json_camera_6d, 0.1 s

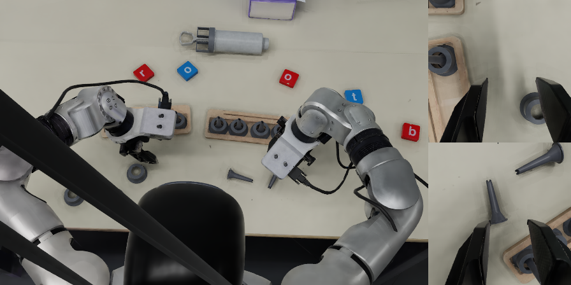R 120 30 976, -29 48 83, -77 -63 10, 34. L -107 12 981, 46 42 78, -12 90 -42, 43. Camera 955, 0 -40 -91
{"right": {"position": [0.120, 0.030, 0.976], "rotation": [-0.570, 0.612, -0.548, -0.770, -0.631, 0.097], "gripper": 0.034}, "left": {"position": [-0.107, 0.012, 0.981], "rotation": [0.878, -0.095, -0.469, -0.125, 0.900, -0.417], "gripper": 0.043}}

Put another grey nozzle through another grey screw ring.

{"right": {"position": [0.125, 0.031, 0.979], "rotation": [-0.529, 0.678, -0.510, -0.829, -0.540, 0.142], "gripper": 0.033}, "left": {"position": [-0.123, 0.027, 0.979], "rotation": [0.874, -0.043, -0.484, -0.185, 0.891, -0.414], "gripper": 0.043}}
